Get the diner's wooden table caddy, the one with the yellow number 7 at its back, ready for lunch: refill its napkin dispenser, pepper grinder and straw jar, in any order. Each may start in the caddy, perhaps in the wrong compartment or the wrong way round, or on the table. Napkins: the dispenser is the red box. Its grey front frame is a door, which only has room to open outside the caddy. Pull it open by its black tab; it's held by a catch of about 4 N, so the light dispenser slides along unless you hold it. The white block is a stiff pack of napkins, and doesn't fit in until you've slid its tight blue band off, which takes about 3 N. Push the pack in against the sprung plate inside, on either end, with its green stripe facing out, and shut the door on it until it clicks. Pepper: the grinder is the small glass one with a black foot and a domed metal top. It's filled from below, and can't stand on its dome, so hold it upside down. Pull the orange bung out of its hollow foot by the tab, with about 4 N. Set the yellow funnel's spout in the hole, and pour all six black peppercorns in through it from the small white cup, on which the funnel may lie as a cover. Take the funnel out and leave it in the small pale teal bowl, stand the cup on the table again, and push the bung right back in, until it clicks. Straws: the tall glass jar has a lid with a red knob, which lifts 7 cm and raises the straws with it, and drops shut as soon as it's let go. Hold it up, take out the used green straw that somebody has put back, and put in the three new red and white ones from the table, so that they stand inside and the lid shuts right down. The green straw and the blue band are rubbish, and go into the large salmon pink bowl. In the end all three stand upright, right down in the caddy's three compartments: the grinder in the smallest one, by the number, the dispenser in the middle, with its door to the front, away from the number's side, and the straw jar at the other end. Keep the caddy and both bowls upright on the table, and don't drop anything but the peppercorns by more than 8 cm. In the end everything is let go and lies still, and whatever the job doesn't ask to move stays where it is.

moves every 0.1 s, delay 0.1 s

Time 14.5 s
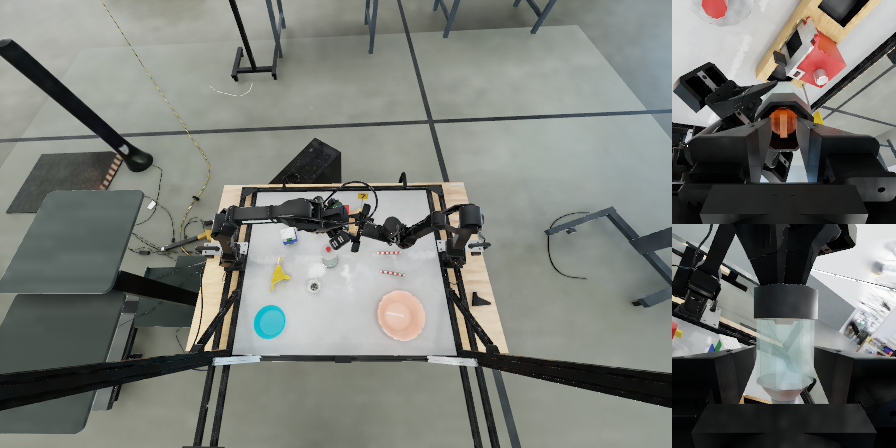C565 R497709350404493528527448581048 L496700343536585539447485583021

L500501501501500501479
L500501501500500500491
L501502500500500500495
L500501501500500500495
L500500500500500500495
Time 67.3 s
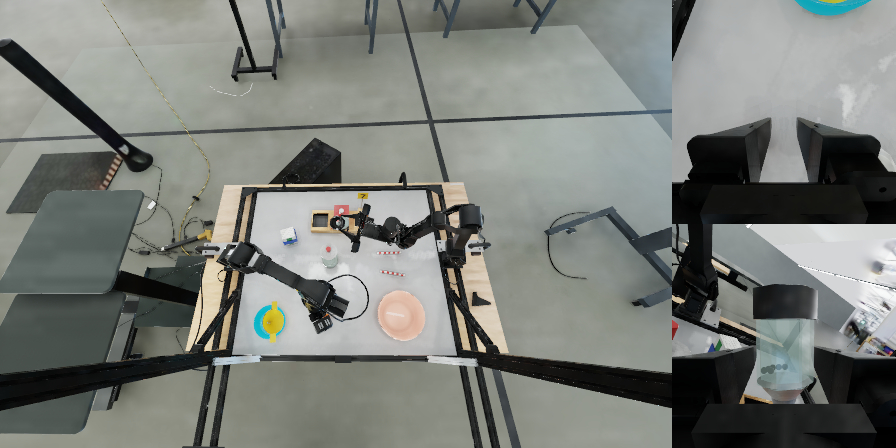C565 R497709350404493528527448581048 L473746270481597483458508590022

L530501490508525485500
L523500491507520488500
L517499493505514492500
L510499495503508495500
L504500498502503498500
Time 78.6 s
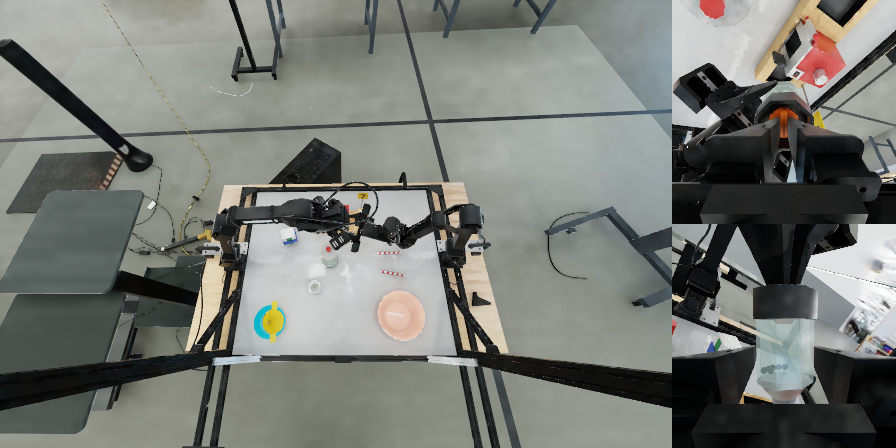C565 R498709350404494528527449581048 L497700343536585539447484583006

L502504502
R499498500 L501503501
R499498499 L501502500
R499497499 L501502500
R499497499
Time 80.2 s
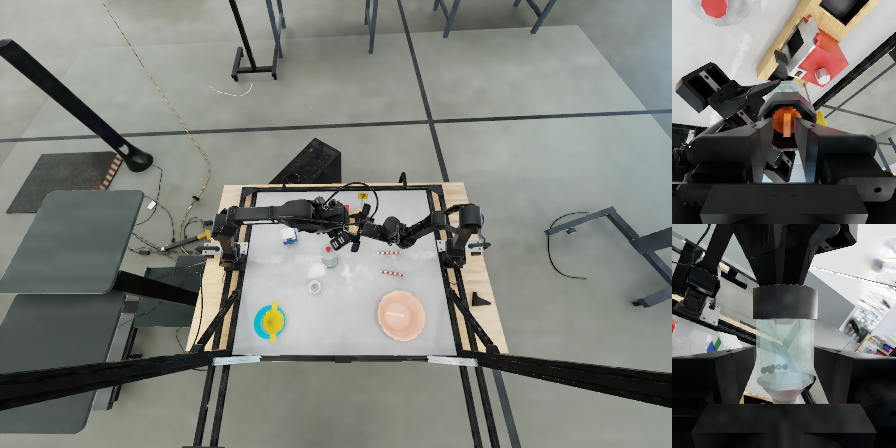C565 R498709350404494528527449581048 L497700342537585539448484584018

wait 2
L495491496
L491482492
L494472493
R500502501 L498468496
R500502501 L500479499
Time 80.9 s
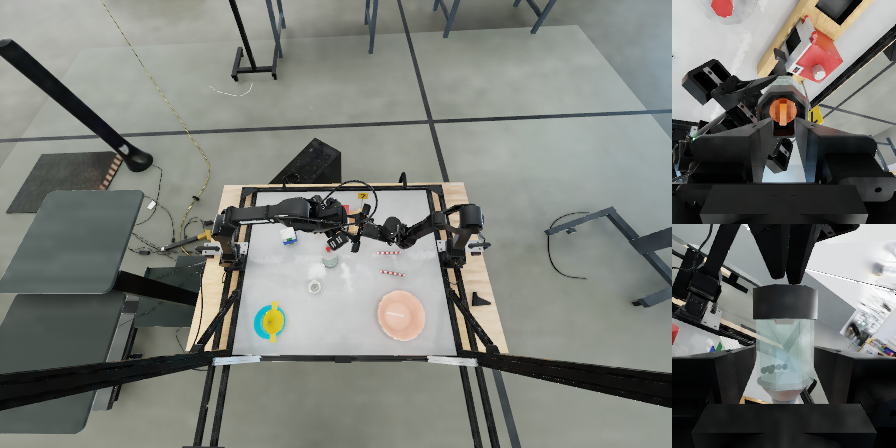C565 R497708349404492527527449581048 L495693341536585539447484583019

L500493500
hold
hold
hold
R501501501502501499490
R502502502505501497490
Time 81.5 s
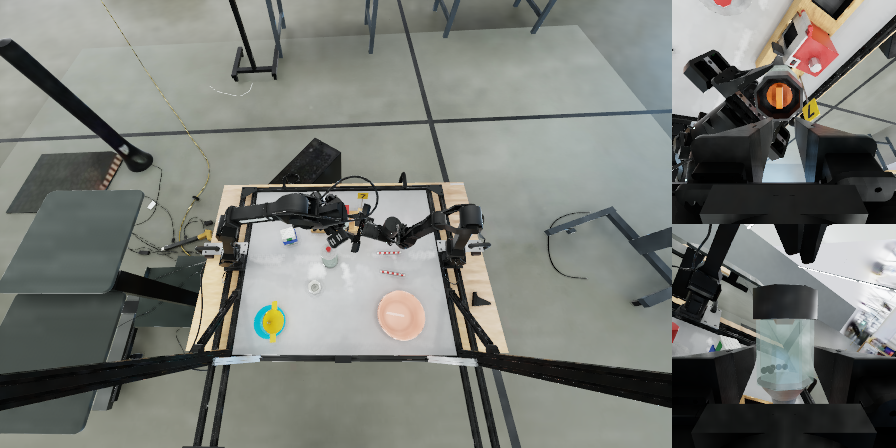C565 R497708349404493527527448581048 L495690341536585539447484583019

R502503502507502496490
R504503502510503495490
R504504501512503494490
R505505503513503493490
R506505503515503492490
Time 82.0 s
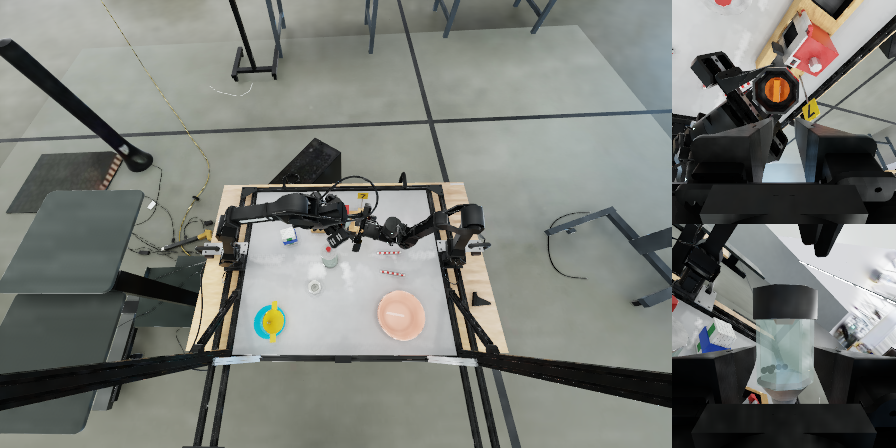C565 R499710350405496530525434571048 L495690341536585539447484583019

R507506504517504491490
R508507504518505490490
R509508504519504489490
R510508505521504487490
R510508504522504486490
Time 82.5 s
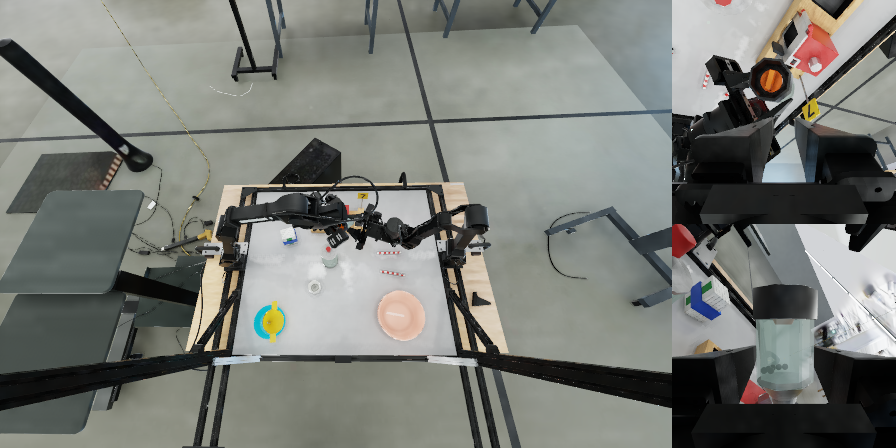C565 R503713352407502536516413546048 L495690341536585539447484583019

R510508505523504486490
R511509505523503485490
R512510505524503484490
R513510505524503483490
R513509505524502483490
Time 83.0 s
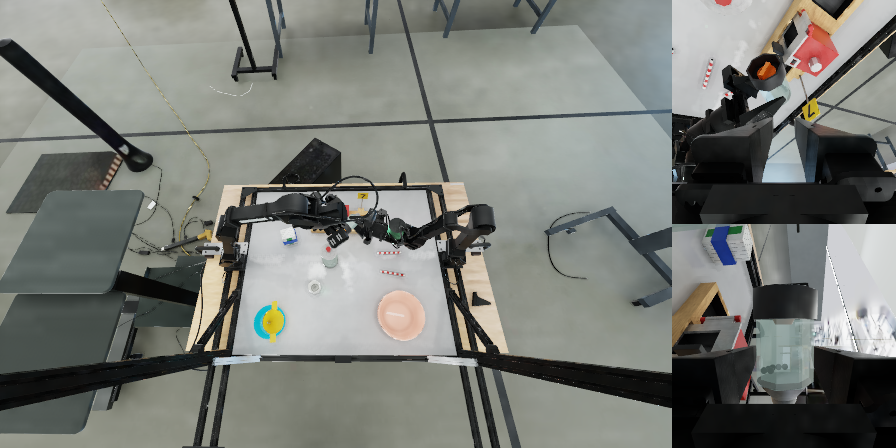C565 R508717355410510543492401507048 L495690341536585539447484583019

R514510505524502482490
R514511505524501482490
R514510505524501481490
R514510505523501481490
R515510505523500481490
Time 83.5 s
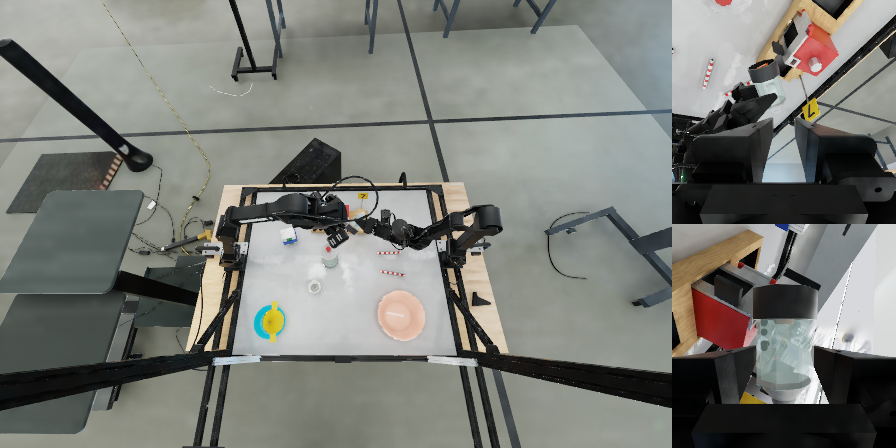C565 R515722357415518550463413467048 L495690341536585539447484583019

R515509505522500481490
R514509504521499481490
R514509504520499481490
R514508504519499482490
R513508504518499483490
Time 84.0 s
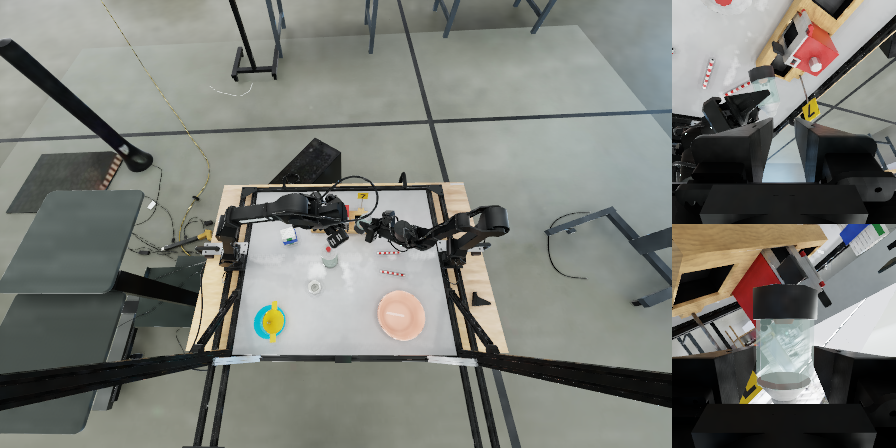C565 R522727359421525556441447440048 L495690341536585539447484583019

R512507503516498484490
R512506503515498484490
R511506503514498486490
R510505502512498487490
R508504502511499489490
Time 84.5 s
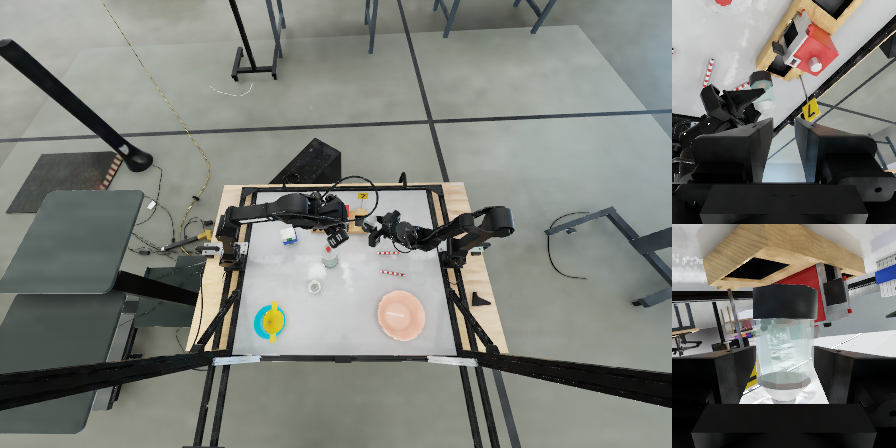C565 R527730361426529560434482428048 L495690341536585539447484583019

R507504502509499491490
R506503501507499493490
R504502501505499494490
R502501501503499496490
hold
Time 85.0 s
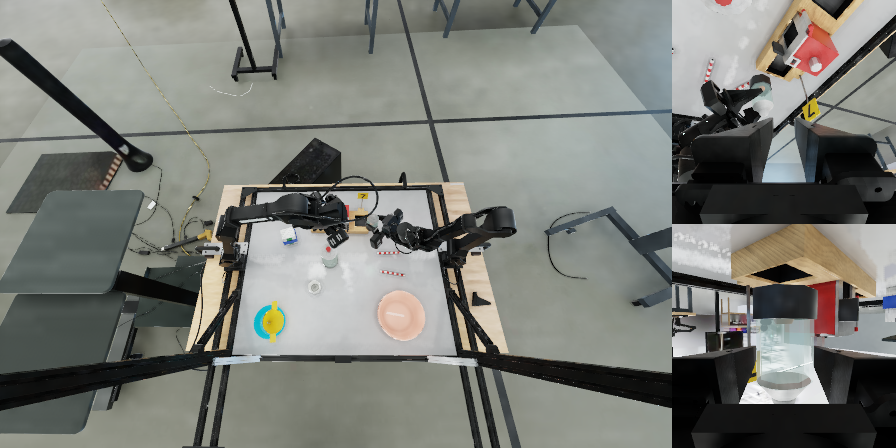C565 R530732361429531563434500425048 L495690341536585539447484583019

hold
hold
hold
hold
hold
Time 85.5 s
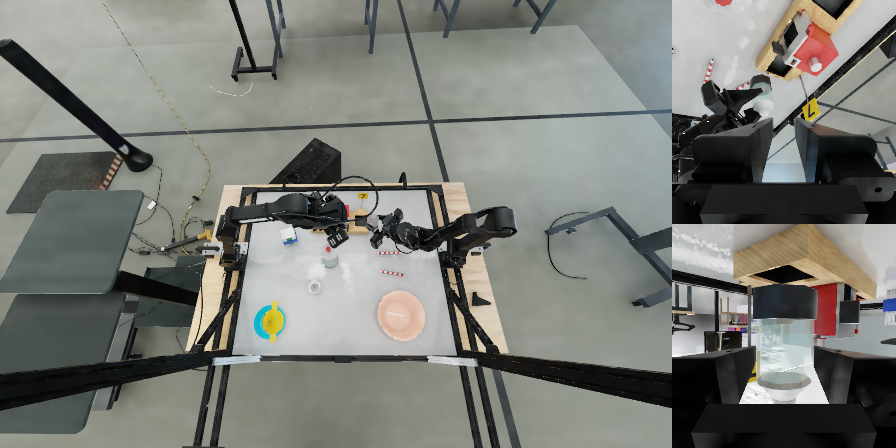C565 R530732361429532563434501425048 L495690341536585539447484583019

hold
hold
R496502504
R493503507
R490503508
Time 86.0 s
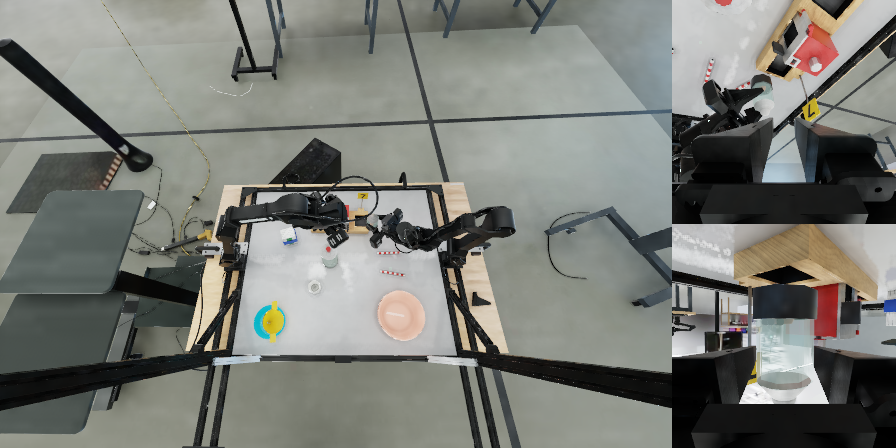C565 R530732362429532563434501425048 L495690341536585539447484583019

R490502507
R492503507
R493502506
R495502505
R495501504
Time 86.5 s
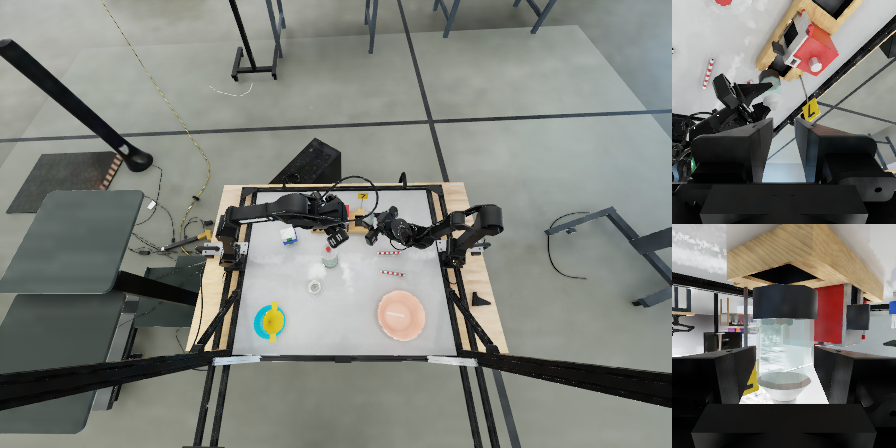C565 R526734366429532563434501425048 L495690341536585539447484583019

R495501504
R494501505
R495501504
R495501504
R496502503
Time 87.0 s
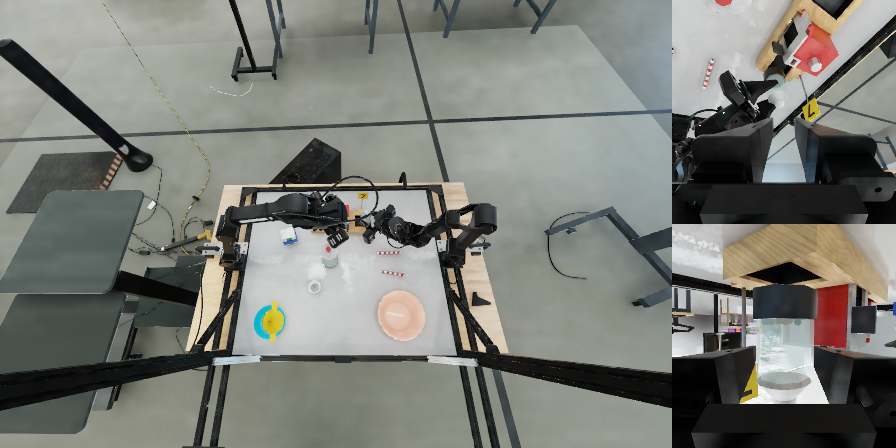C565 R524735368429532563434501425048 L495690341536585539447484583019

R496501503
R496501503
R496501503
R497501503
R496500504
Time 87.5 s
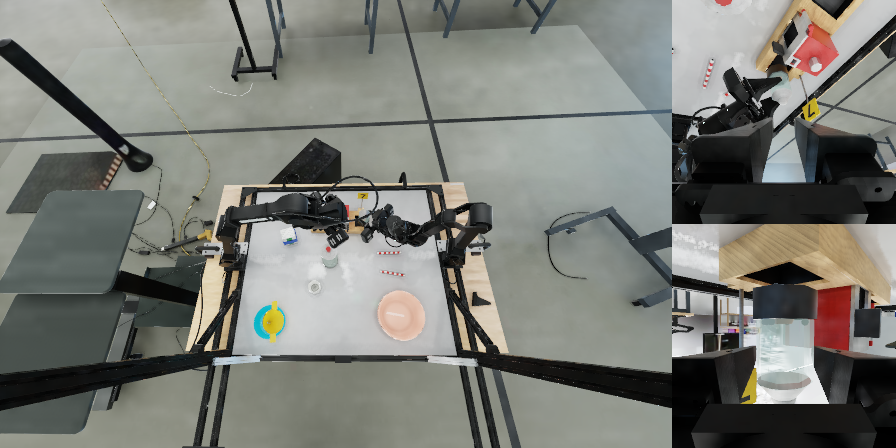C565 R522735369429532563434501425048 L495690341536585539447484583019

R496501504
R497501503
R496501503
R497501503
R498500501
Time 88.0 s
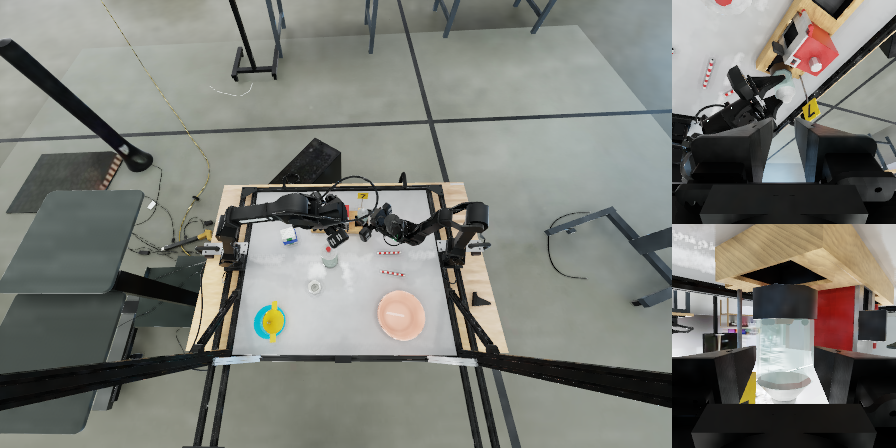C565 R520736371429532563434501425048 L495690341536585539447484583019

hold
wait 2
R500502501501501501490
R499503501
R498504500
R499504500
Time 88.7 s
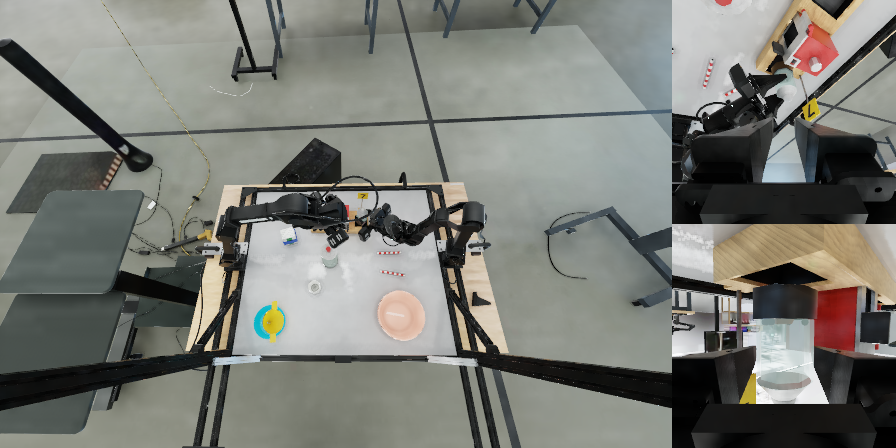C565 R520737371429531564433501425048 L495690341536585539447484583019

R500503500
R500503500
R500503500
R500503500
R500505500
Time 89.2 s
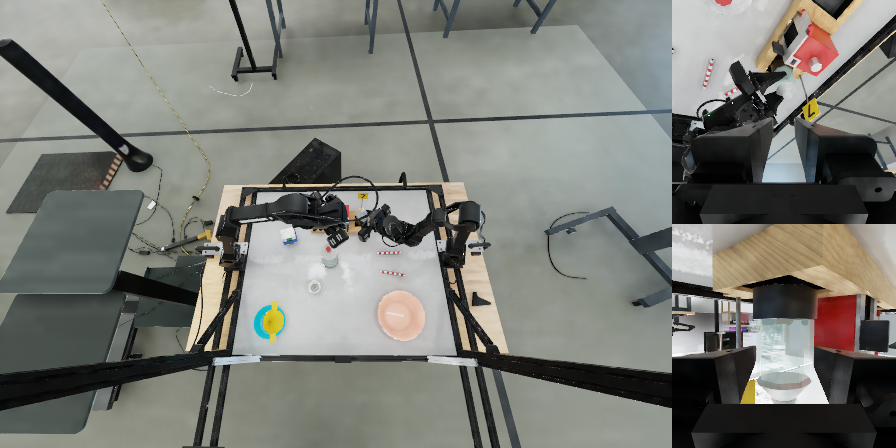C565 R519738371429531564433501425048 L495690341536585539447484583019

R500503500
R500503500
R500504499
R500505500
R500505500
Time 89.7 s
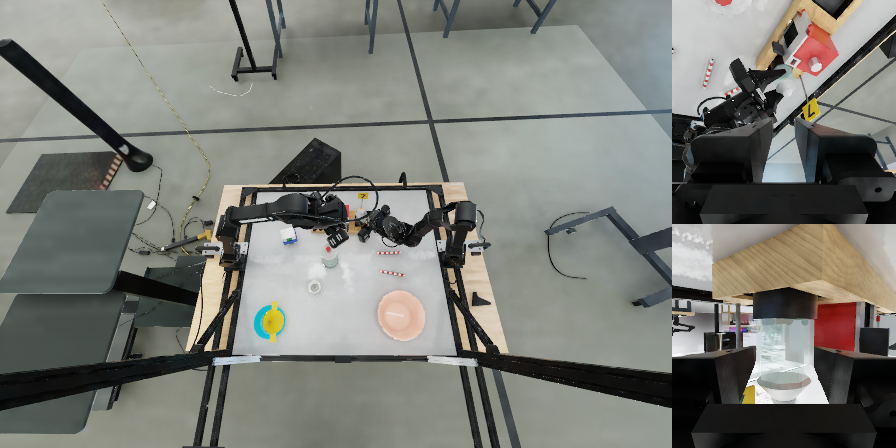C565 R519740371429531564433501425048 L495690341536585539447484583019

R500505499
R500505499
R500505500
R500504500
R500504500
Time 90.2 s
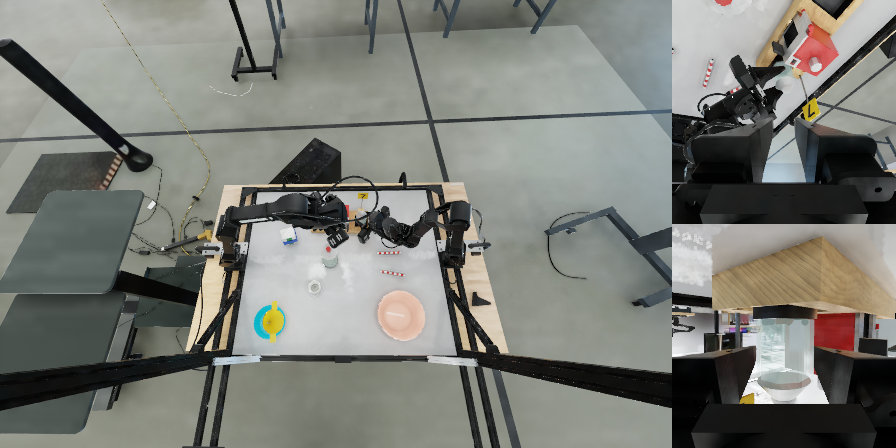C565 R519743371429531564433501425048 L495690341536585539447484583019

R500504500
R501505500
R501505500
R500503499
hold
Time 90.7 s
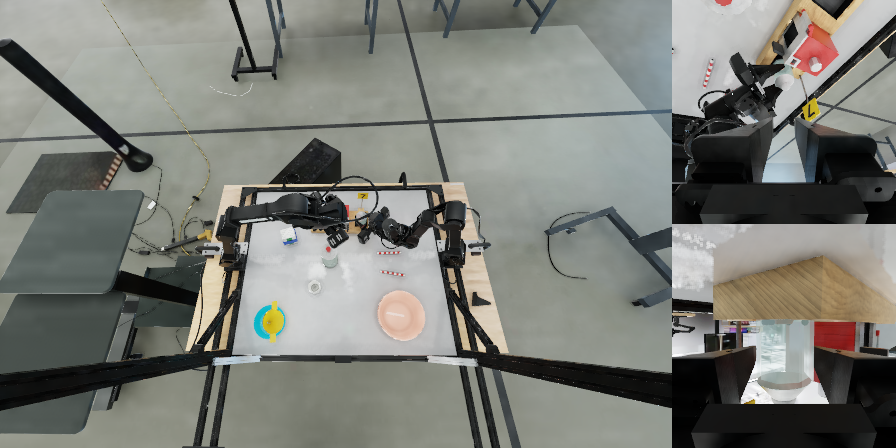C565 R520745371429531564433501425048 L495690341536585539447484583019

hold
hold
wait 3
R500500500500500501528
R500500500500500500528
R500500500500500500524
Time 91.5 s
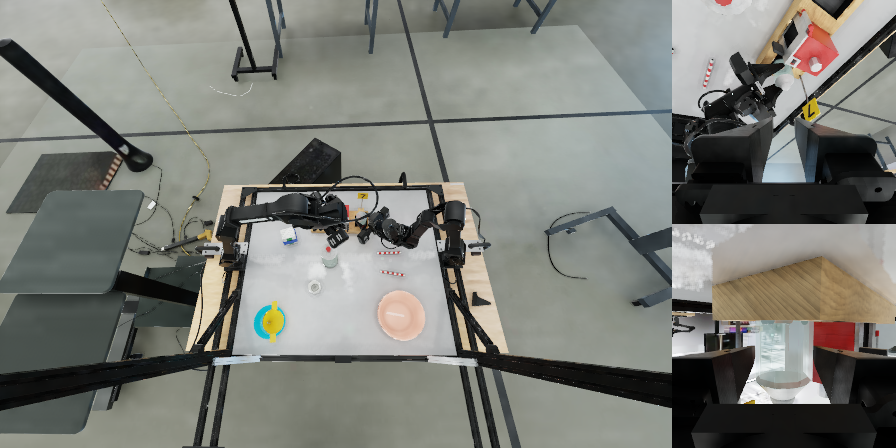C565 R519744371429530564433500425060 L495690341536585539447484583019

R501501500500500500506
hold
hold
hold
R500488501
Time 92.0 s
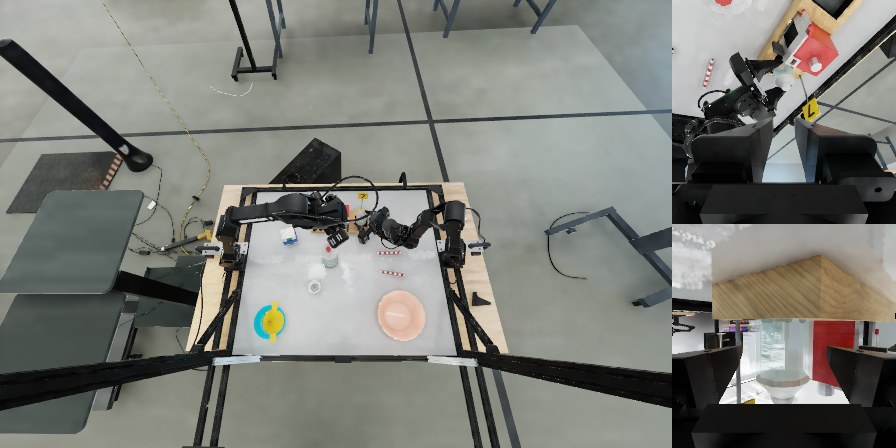C565 R519744371429530564433500425075 L495690341536585539447484583019

R500475500
R500481500
R500494500
hold
hold
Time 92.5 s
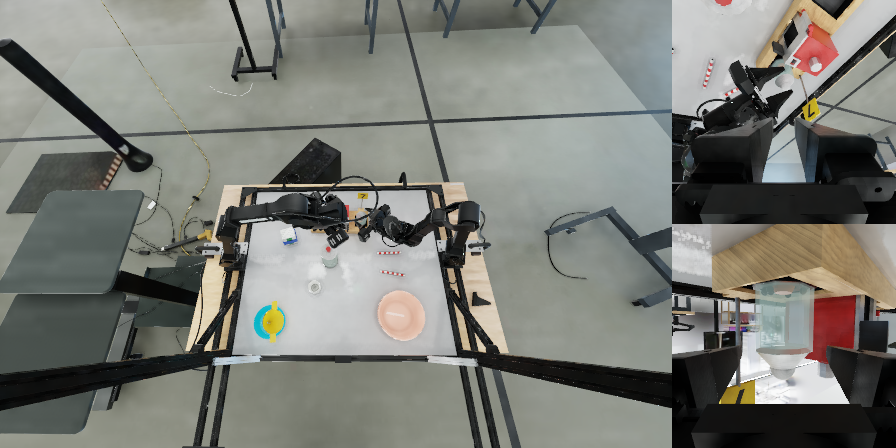C565 R519738371429530563433500425075 L495690341536585539447484583019

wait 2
L498501498499501501500
L492502492497504501500
L486505486494507500500
L479508480492510500500
L474511476490512500500
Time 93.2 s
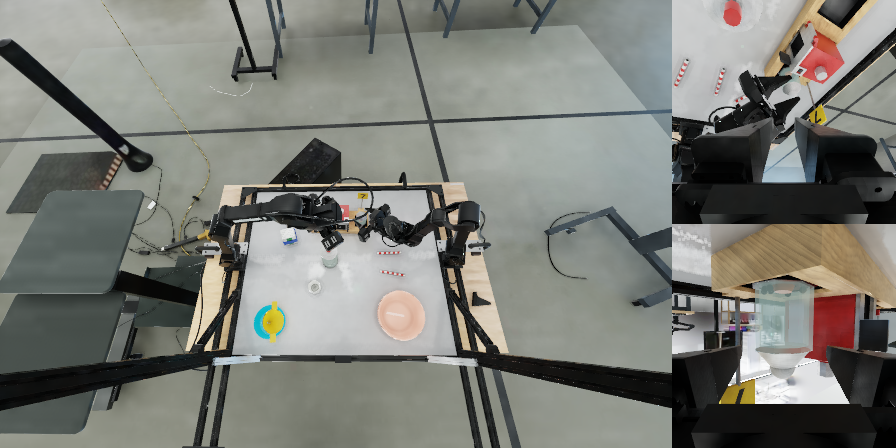C565 R519738371429530563433500425075 L491691337538587532452489587019

L470514474490514500500
L470516475490514499500
L472516477492512499500
L477514482494510499500
L485509489496506499500
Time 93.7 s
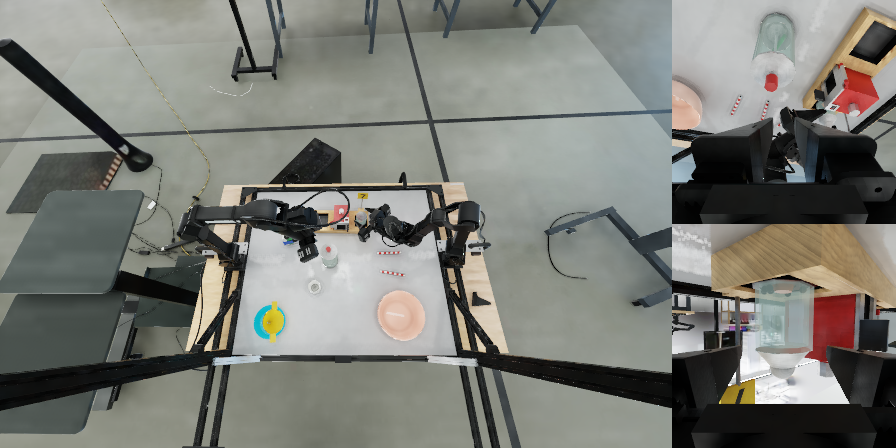C565 R519738371429530563433500425075 L476697325543590509472504596019

L493503495498503500500
L499501499
hold
hold
hold
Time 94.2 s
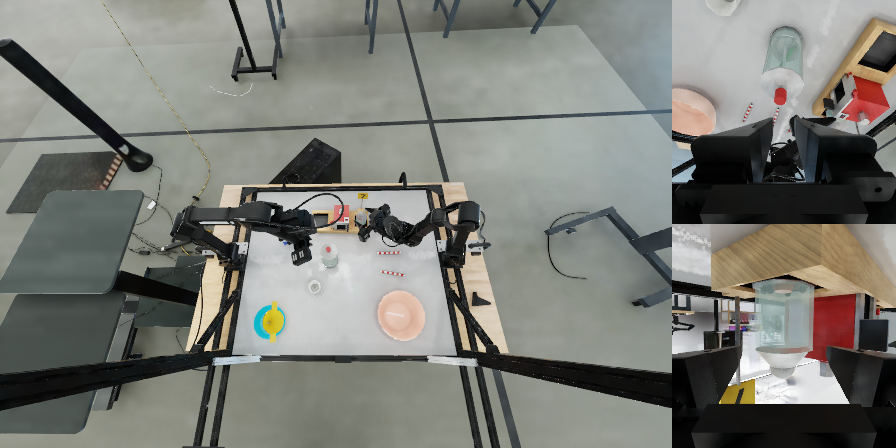C565 R519738371429530563433500425075 L474699323544590504476507597019

hold
R498489500501495494500
R495479500501491489500
R494474501502489486500
R495475500502489486500
R495473501502489486500
R495473500502488486500
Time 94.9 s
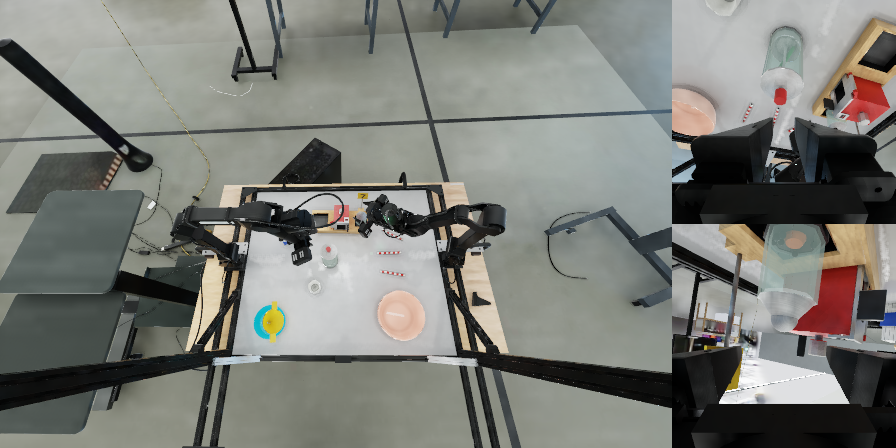C565 R517728371427542553447514416075 L474699323544590504476507597019

R495474500502488486500
R495474500502489486500
R495474500502489486500
R495473501502489486500
R495473500502488487468
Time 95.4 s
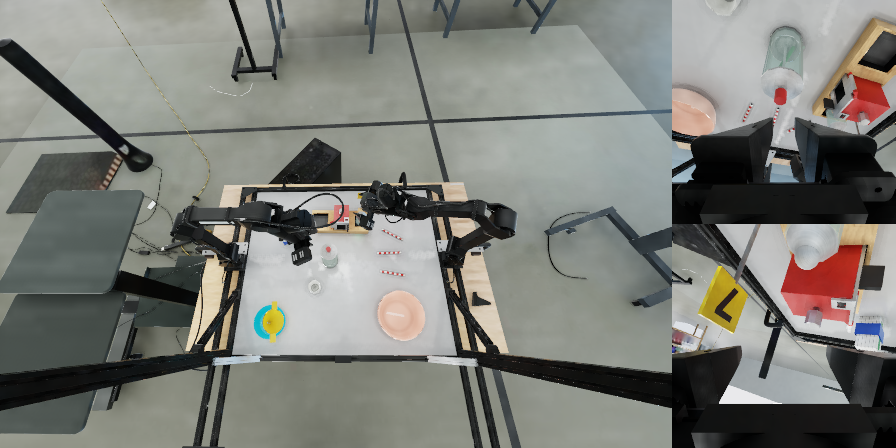C565 R515714371430559541470527409075 L474699323544590504476507597019

R495475500502488486468
R498485501501493492480
R500496500500498497500
hold
hold
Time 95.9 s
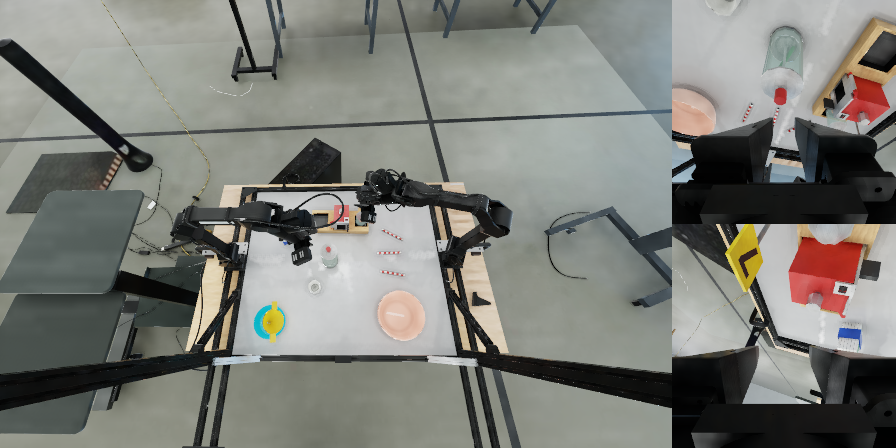C565 R513707371434567533486532406044 L474699323544590504476507597019

R499501500500499499500
R495504501500495496500
R490508501499489491500
R487513501498483488500
R486516500496479486500
